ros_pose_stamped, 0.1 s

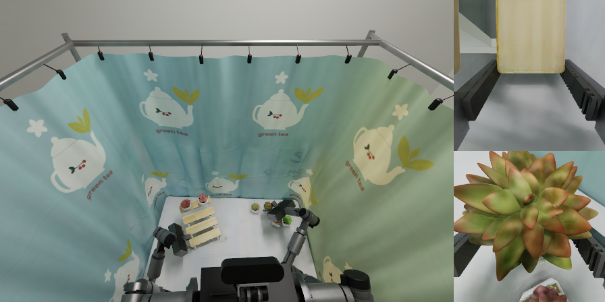R 507 -225 105, 51 37 -78, 57 -82 -2, 59. L 332 272 41, 12 -35 -93, -94 -35 1, 51. Camera -73 70 1250, 70 -3 -72, -5 -100 0
right_pose: {position: {x: 0.5066, y: -0.2246, z: 0.1052}, orientation: {x: -0.901, y: -0.277, z: -0.316, w: 0.106}}
right_gripper: {position: 0.0585}
left_pose: {position: {x: 0.3322, y: 0.2721, z: 0.0409}, orientation: {x: 0.806, y: -0.561, z: 0.151, w: 0.109}}
left_gripper: {position: 0.0505}

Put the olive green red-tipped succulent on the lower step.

right_pose: {position: {x: 0.5066, y: -0.2204, z: 0.1157}, orientation: {x: -0.898, y: -0.285, z: -0.318, w: 0.111}}
right_gripper: {position: 0.0455}
left_gripper: {position: 0.0404}
